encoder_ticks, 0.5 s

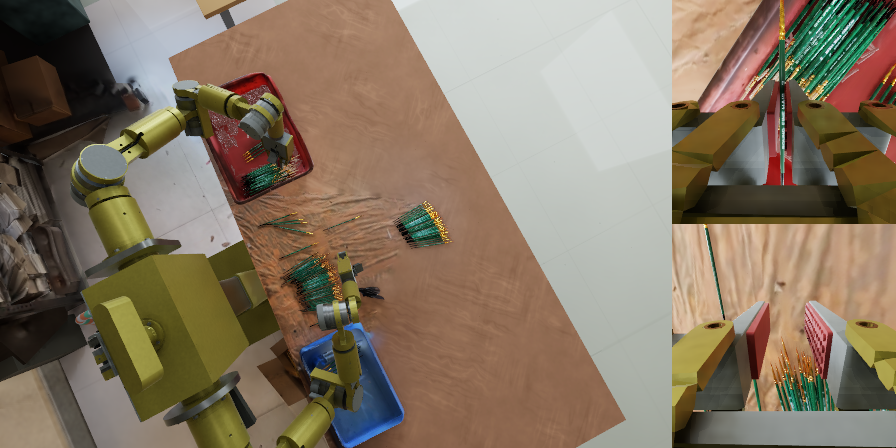R joints -56 90 -152 102 32 -94 -96, 441 -64 77, 13 35 -93, -16 -92 -37, 25. L joints -133 -63 138 -107 -65 111 83, 396 337 111, -17 -12 -98, -59 81 0, 4. Camera 426 -26 1287, 4 7 -100, 89 -46 0
1415,3074,320,3213,2415,975,952,25,539,1335,3621,835,1308,3313,2997,4

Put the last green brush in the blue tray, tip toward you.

1406,3139,292,3163,2325,977,852,31,543,1367,3620,819,1295,3323,3099,0
